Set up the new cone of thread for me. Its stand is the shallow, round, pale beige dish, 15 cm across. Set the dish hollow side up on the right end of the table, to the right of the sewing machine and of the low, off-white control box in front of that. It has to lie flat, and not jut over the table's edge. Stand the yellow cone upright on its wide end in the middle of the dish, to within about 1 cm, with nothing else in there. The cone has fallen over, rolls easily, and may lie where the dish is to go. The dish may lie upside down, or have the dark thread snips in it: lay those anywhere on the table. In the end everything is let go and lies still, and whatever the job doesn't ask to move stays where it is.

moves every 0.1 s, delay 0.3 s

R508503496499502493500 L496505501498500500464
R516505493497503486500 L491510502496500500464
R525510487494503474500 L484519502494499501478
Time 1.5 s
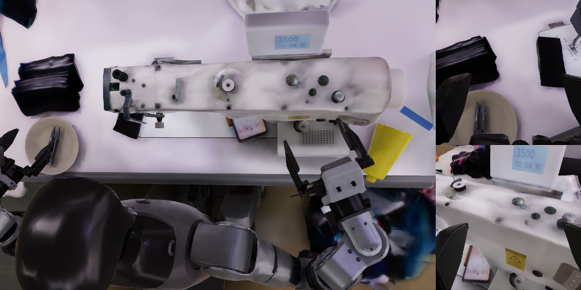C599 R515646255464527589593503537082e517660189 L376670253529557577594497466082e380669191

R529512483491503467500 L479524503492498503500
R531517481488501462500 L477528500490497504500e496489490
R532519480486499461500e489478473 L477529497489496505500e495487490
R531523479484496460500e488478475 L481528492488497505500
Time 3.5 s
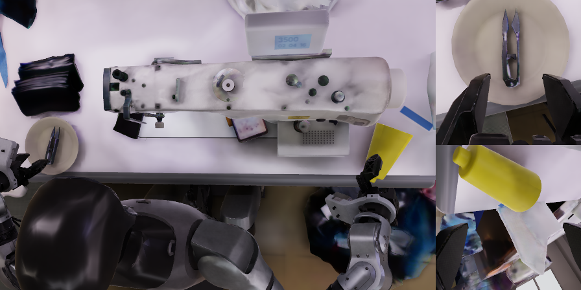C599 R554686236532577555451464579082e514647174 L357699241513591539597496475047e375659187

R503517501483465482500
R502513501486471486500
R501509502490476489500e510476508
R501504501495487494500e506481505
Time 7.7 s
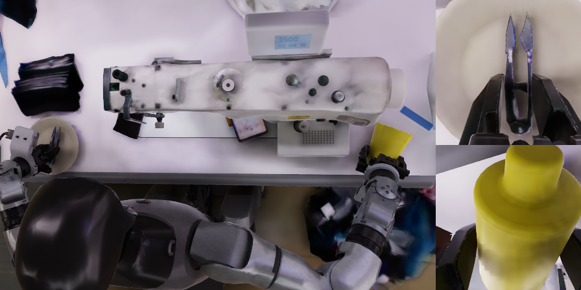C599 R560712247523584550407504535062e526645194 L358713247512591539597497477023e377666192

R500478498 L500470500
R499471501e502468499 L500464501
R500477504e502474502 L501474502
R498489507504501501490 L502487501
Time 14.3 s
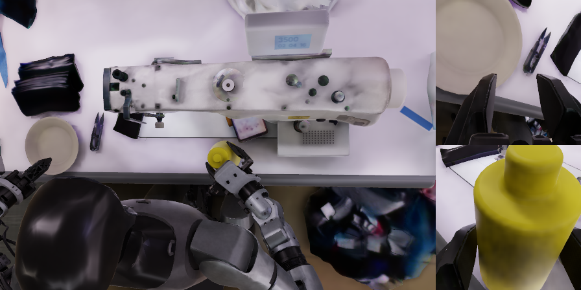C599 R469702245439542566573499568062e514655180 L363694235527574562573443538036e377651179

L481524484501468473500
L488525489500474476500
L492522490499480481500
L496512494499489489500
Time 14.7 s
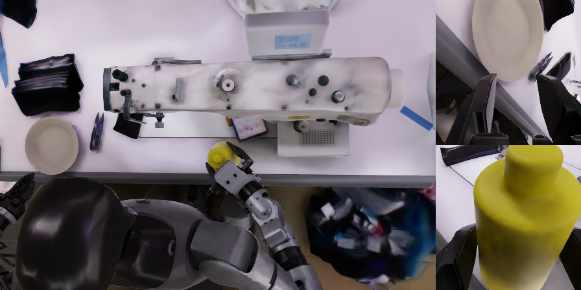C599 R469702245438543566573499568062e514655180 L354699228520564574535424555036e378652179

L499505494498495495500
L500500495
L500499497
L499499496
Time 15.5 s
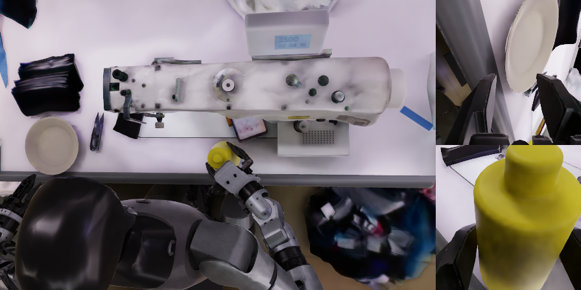C599 R469702245438543566573499568062e514655180 L352705226517562577513421560036e377655182

hold
hold
R500500500500500500522 L501503504500500500492
R500500500500500500522 L503507508500500500492
R507495493500500500518 L505511513
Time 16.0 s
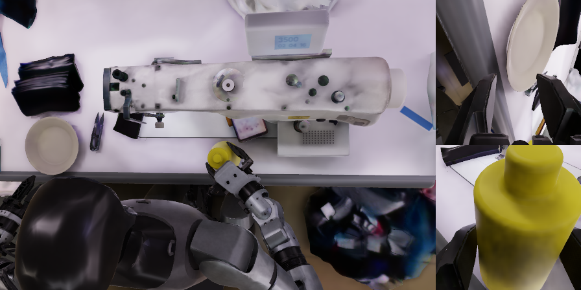C599 R469702245438543566573499568062e514655180 L352705225517562577513421560036e377656182

R515492485 L506514515
R525484476 L506515515
R531477473 L505515515
R529480476 L504512511
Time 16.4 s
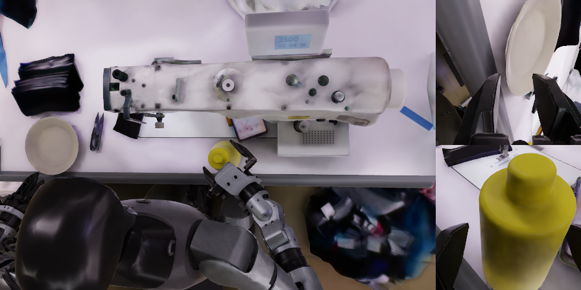C599 R471701242438543566573499569081e515651178 L353708229518561577512421560028e377658184

R524481485 L503509509
R514490494 L502506504
R508497498 L502504502
R504500500 L502503501
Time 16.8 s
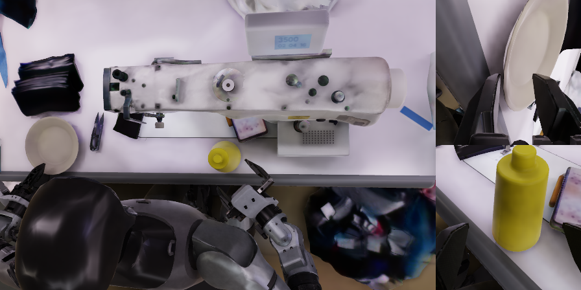C599 R479695232438543566573500569081e516640175 L354711234518561577513421560028e377661186

R504502500 L502502501
R503502500 L502502501
R503502499 L502502502
R502502499 L501501502
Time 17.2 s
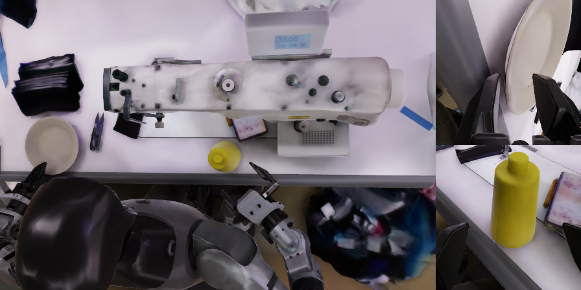C599 R481693232438541566572499569081e516638174 L354712234517562577512421561028e377662186

R502502499
R502501500
hold
hold
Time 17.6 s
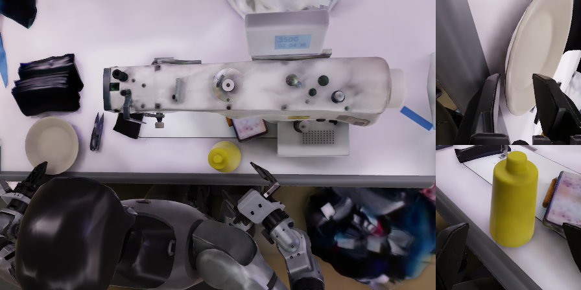C599 R481694232438542566573499569081e516638174 L355712234518562577512421560028e378662186

hold
hold
L500502499500500500472
L500503497500500500472
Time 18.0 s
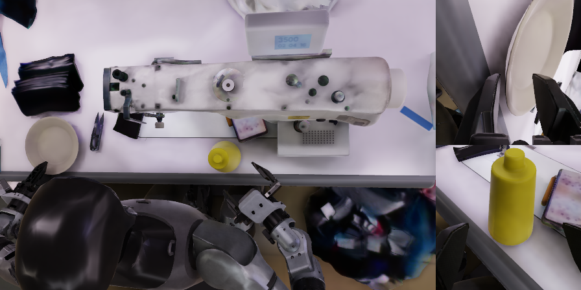C599 R482694232438542566573499568081e516638174 L355712234518562577512421560028e378662186

L499504497501500500486
L498505496500500500493
L498504496499500501493
L498503496498500501493
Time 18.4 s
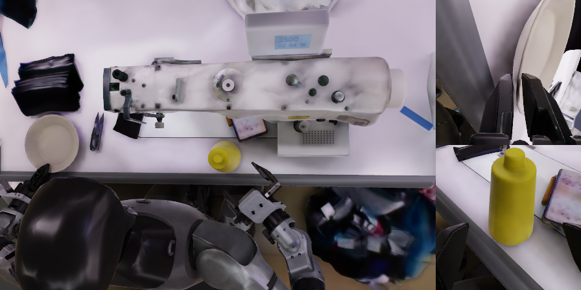C599 R482694232438542566573499568081e516638174 L355713234518561578512420559008e378662186

L499496497
L499490496
L499480497
L499473499
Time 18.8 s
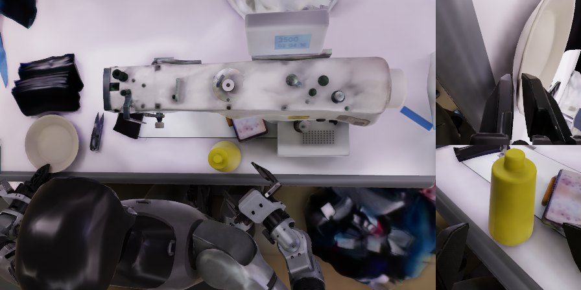C599 R482694232438542566573499569081e516638174 L355713234518560578512420559008e377662186

L500479501
L500488502
L500496501
L499498500
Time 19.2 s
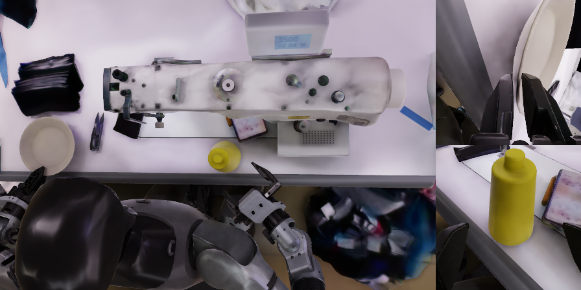C599 R482694232438542566573499569081e516638174 L354707233517562576513422561008e378660184

L499498499
L499498499
hold
hold
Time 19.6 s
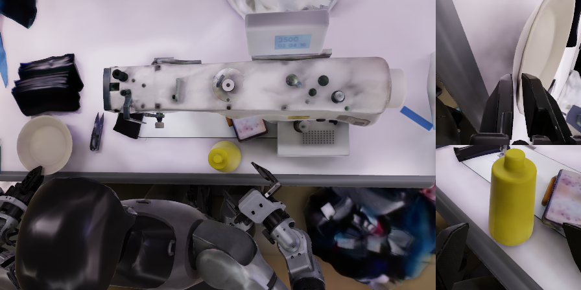C599 R482694232438542566573499569081e516638174 L354706233517562577513421561008e378660184

hold
hold
hold
R502495497501500501461 L504495498505506503493
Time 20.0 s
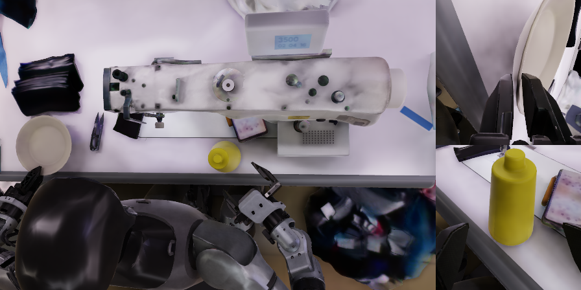C599 R482694232438542566573499569081e516637174 L354706233517562577513421560008e378660183

R504489495502500501461 L508489497510513506493
R505479495506499502474 L515484494515523511493
R506472496509498502493 L519481493519528513493
R502467502512497504500 L523480495522532515493
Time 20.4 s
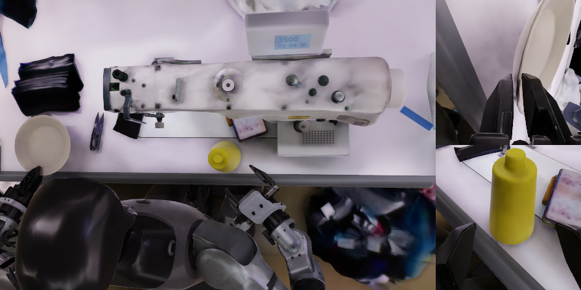C599 R482692231438542566573499568049e515636174 L355703232520557580517418554008e378658182

R497465506514496505500 L525481498523533515493
R490467513515495507500 L527483500523533515493
R483469517515494508500 L528484500523533516493
R478476518512492508500 L529483499523533516493
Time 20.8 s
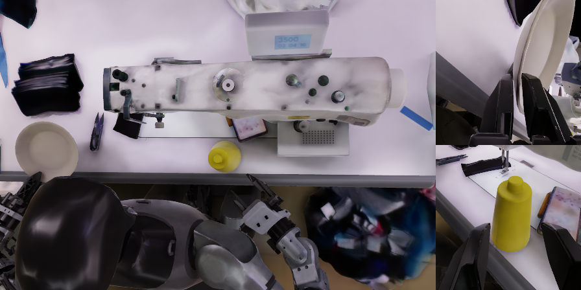C599 R483683231434532568571495570043e515632174 L362695231539540583544413522008e378654180

R474481517510490508500 L529484498523532516493
R473489514505490506500 L535483500524529517493
R473494513502490505500e507520511 L541482501526526519493e509495488
R474498512500491503500e506519511 L554480505529520522493e521494478
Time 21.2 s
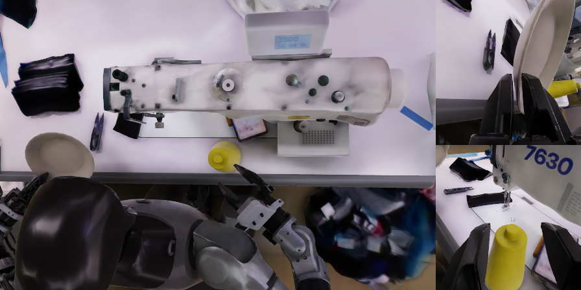C599 R475673237425514565564489576043e517636176 L372688232563528572559423477008e379653178

R476500512499492501500 L563478510532514523493
R477502511498493499500 L571475515535509522493
R479502511498494498500 L572477516534507523493
R483501508499496498500 L566479521530505521493
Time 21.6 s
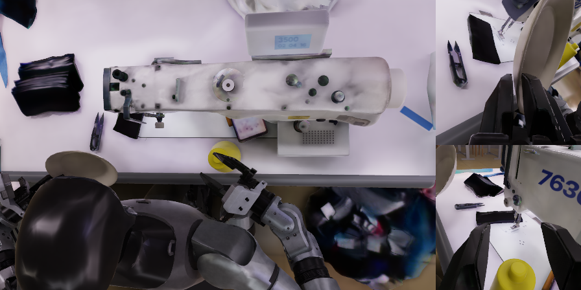C599 R466672241417509556555489583043e520642181 L388682233573523564566451442008e386653173

R487501506499497498500 L560481526527505519493
R493500503 L546485523521504514493
R496499501 L537488519516503510493
R498499500 L521494511509502505493e500504502
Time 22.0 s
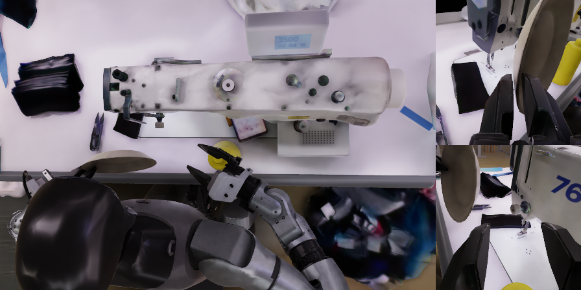C599 R460672245415512551550489586043e522646186 L410674240571518568570492429008e399657168

R499498501 L512496505505501502493e497500501
R499498501 L505497501
R499498501 L503497501
R499498501 L503497501
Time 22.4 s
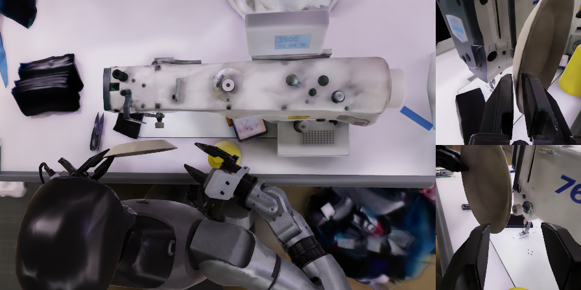C599 R459673245414513550549489587043e523647187 L419672245572517568567508427008e402660168

L503498501
L503498501
L502498501
hold
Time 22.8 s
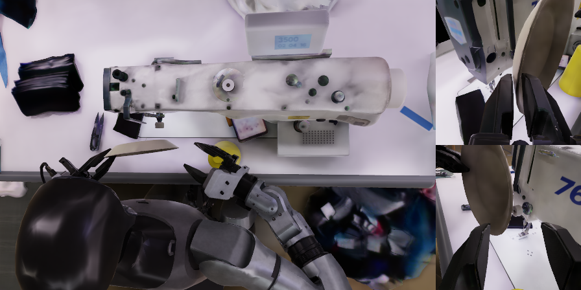C599 R459672245414513550549489587043e523647187 L419672245571516568568508427008e401660168

hold
hold
hold
R494500503
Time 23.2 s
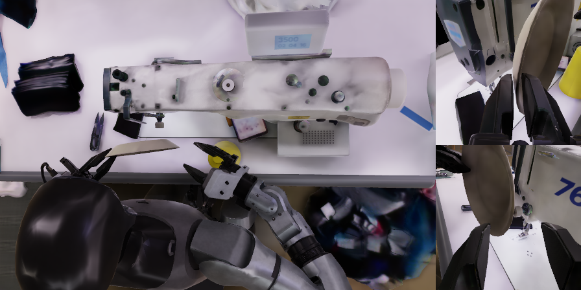C599 R459672245414513550549488587043e523648187 L420671245571515568568509427008e401660168

R489500506
R481500509499501500500
R476500511
R478501510
R483503507497501499500
R491504503497501499500
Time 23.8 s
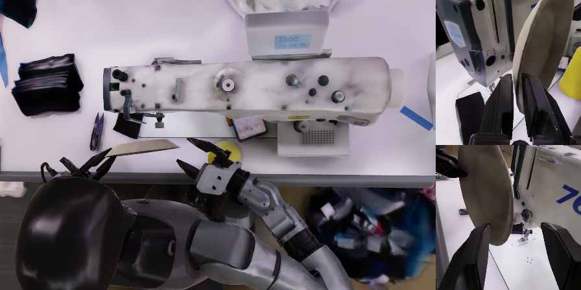C599 R453671249414512551549488586043e522652190 L420671245571515568568509427008e401660168

R496502500
hold
hold
hold
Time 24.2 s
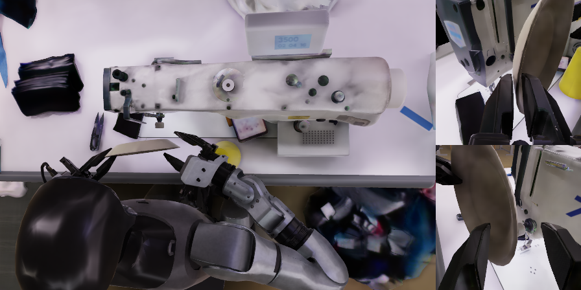C599 R449672250415514551550490586043e522657194 L420671245571515568568509427008e401660168

R500499500501500500460
R500500500501500500460
R500499500500500500472
R500500500500500500492
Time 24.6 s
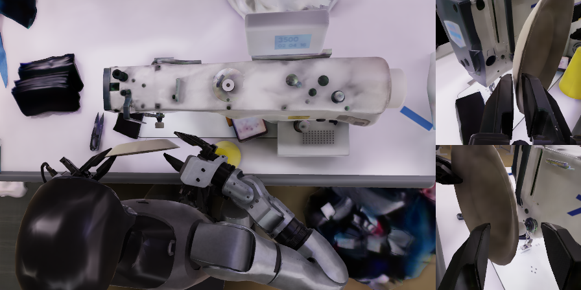C599 R449672250415514551550490586028e522657194 L420671245571515568568509427008e401660168

R500500501500501500495
R500500501500500500495
R500500501500500500495
hold
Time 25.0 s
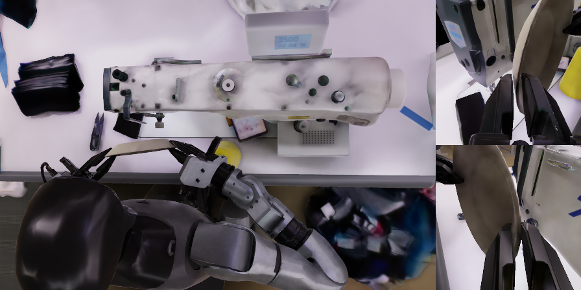C599 R449672250415514550549490586006e521657194 L420671245571515568568509427008e401660168

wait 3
L500500500500500500540
L500500500500500500540
L500500500500500500540
L500500500500500500540
L500500500500500500531
L500500500500500500516
hold
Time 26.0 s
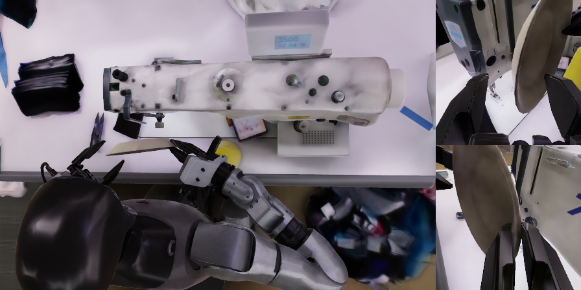C599 R449672250415514551550490586006e521657194 L420671245571515569568509427065e401660168

hold
hold
hold
L489498490
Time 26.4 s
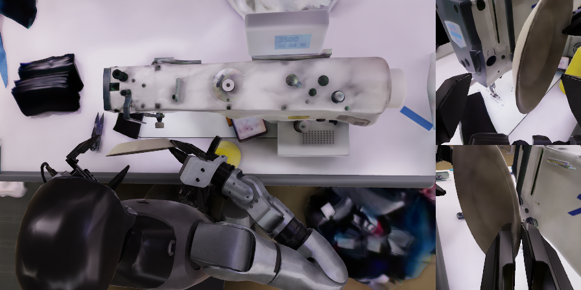C599 R449672250415514551550490586006e521657194 L420671245571515569568509427081e401659168

L478495480
R504496497496499506495 L471493475
R508493494491499512495 L471491476
R519487491487500521495 L481494485
R527482489486500526495 L490496493e495489498
R543478490488506529495 L497499499e493491499
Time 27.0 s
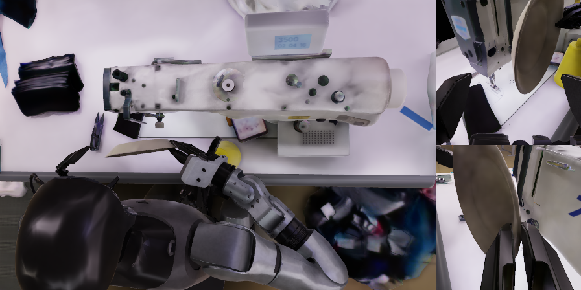C599 R450671249414511549549497587006e522655192 L412670238572516568568508427081e402655166

R554476490490511530495
R566481489490519529495
R572485488491523528495
R574494486489527526495
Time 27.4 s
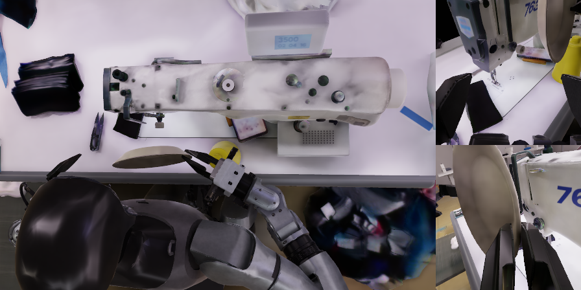C599 R462666244416493553549531582006e521647184 L410669236572515568567509427081e401652165

R575500485488529525495
R573508481486529523495 Le495494500
R571512478485529523495 Le495493500
R570517474483530522495e481489482
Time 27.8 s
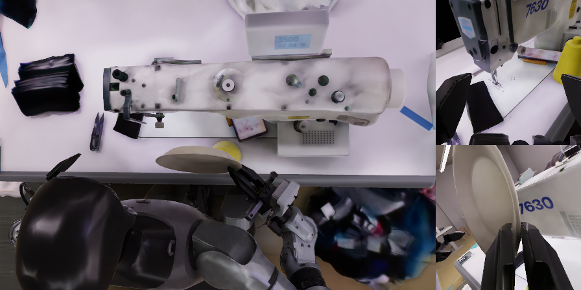C599 R487663239441478577555559559006e517637176 L410669236571515568568509427081e401651165

R570519471482530522495e469497474
R570522468482529520495
R568523467483527519495
R569525465482527517495
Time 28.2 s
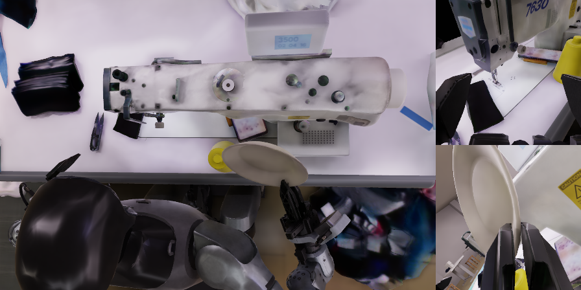C599 R511668231480483597552582525006e511634171 L410669236571515568568509427081e400650165

R570524464482528516495
R569527468482528517495
R569529470482529517495
R561534483482525518495
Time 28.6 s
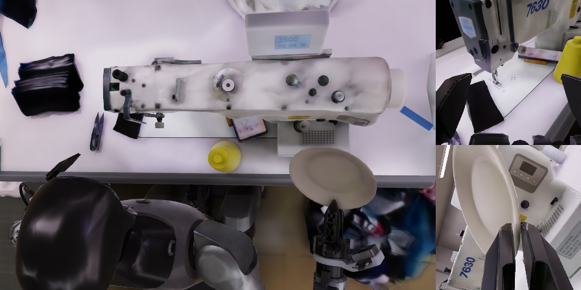C599 R534677221515501599536593494006e502641165 L410669236571515569568509427081e400650165

R554537493483521519495 Le496494500
R539537508484514520495 Le495494500
R529538516484509520495
R516534527484503519495
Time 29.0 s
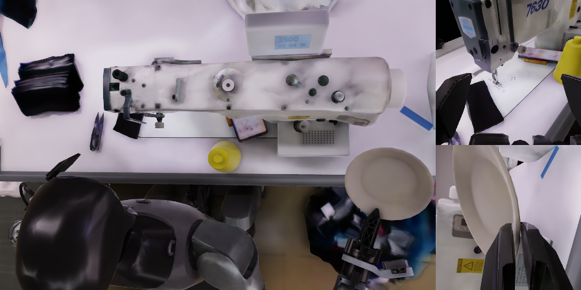C599 R554690219538526589509595469006e503652169 L410669236571515568568509427081e399650165

R510530532484500517495
R504522526486499514495
R501516520489498511495
R501507507493499505495
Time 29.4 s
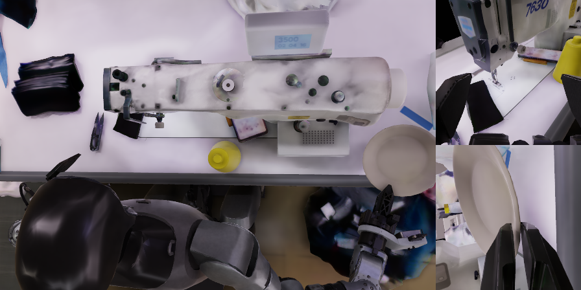C599 R560704231533550580485587452006e509662180 L410669236571515568568509427081e399649165

R502501499497499502495
R503497496
R502497496
R502497497
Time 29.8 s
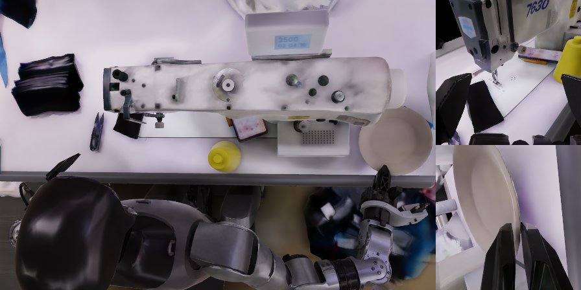C599 R559708236526560576479580444006e512665187 L410669236571515568568509427081e398649165

R502497498
R502497499
R502497499
R502498499
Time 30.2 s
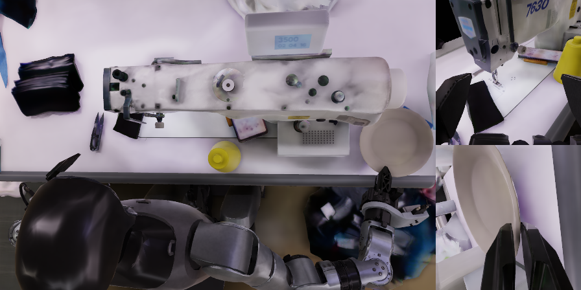C599 R560708236526560575479580444006e513665187 L410669236571515568568509427081e398648165

hold
hold
hold
hold
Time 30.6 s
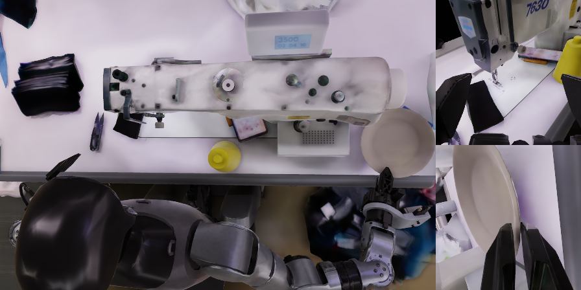C599 R560708235527560575479580444006e513664186 L410669236571515568568509427081e398648165

R500504500
R500508500
R500516501
R499520502
R500519500e503506513
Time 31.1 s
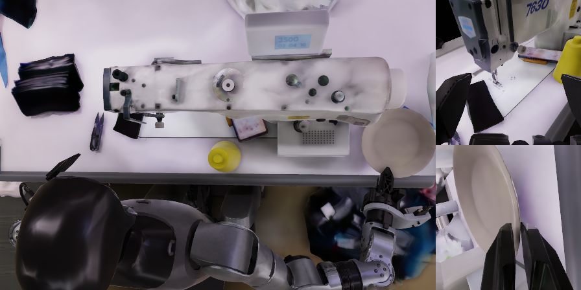C599 R560708235527559576479580444006e513664187 L410669236571515568568509427081e398648165

R500516499e502506512
R500511497
R498508496
R498503500
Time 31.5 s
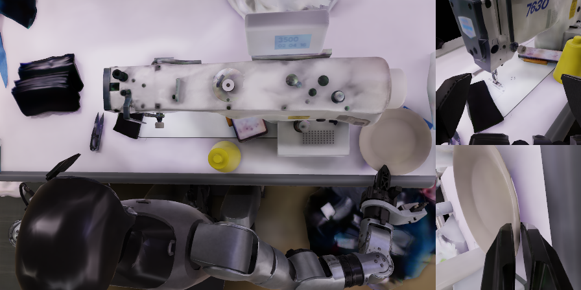C599 R561713237527558577480581445006e515665190 L410669236571515568568509427081e398648165

R498502501
R498503501
R498503501
R498503501
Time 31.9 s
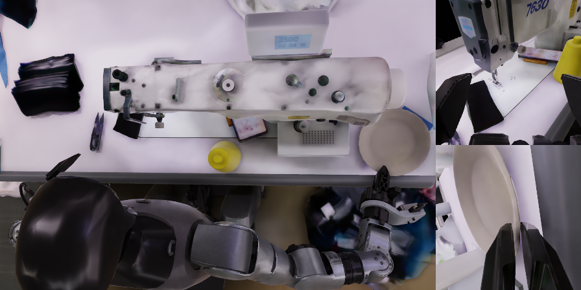C599 R561714236527560576479580444006e515666191 L410669236571515568568509427081e398648165

R498502500
R498502499
R499502499
R499502499
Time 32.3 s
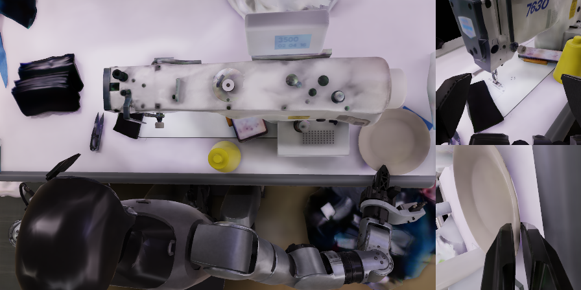C599 R560714236526559576479581445006e515666192 L410669236571515568568509427081e398648165

R499502499
R499502499
R499502499
hold
